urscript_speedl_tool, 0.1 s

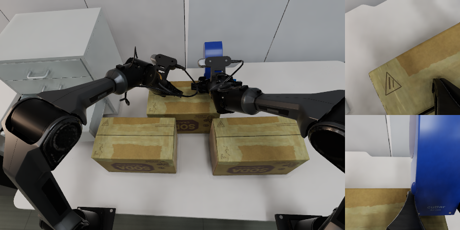R 105 518 463, 2 60 80, 100 -1 -2, 58. L -61 536 442, 22 88 41, 88 1 -48, 0. Camera 705, -6 84 53, 100 8 0

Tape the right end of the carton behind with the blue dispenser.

speedl(in_tool([0.032, 0.004, 0.047, 0.01, 0.02, 0.05]), a=5) # right
rq_move(211) # right
speedl(in_tool([-0.003, 0.000, 0.005, 0.00, 0.00, 0.00]), a=5) # left
rq_move(255) # left
